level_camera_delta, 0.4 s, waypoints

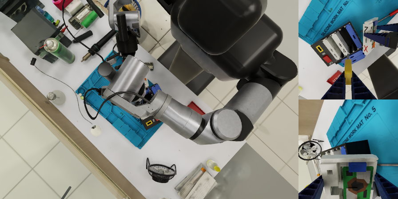R -80 921 157, 0 62 -78, -12 78 62, 80. L -43 749 75, 0 100 0, 1 0 100, 11. Camera 1051, 0 100 8, 100 0 0

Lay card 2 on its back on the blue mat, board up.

R448545509552492507486 L500500500500500500489
